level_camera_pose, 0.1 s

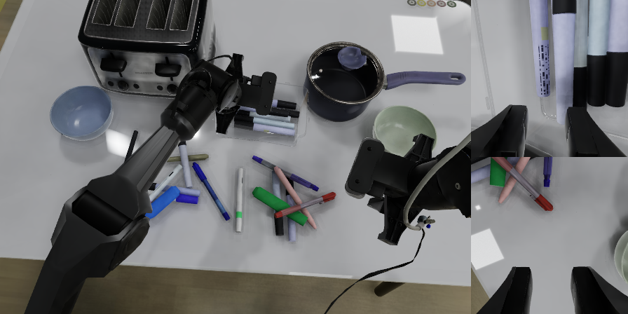R 228 509 177, -4 97 24, 41 -20 89, 26. L 2 629 434, 18 86 48, -23 51 -83, 25. Camera 692, 0 91 42, 100 0 0
R557627294496597524541480589026 L500657358518586548477551417025

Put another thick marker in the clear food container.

R557627294496597524541480589027 L501652360521583552480556419025
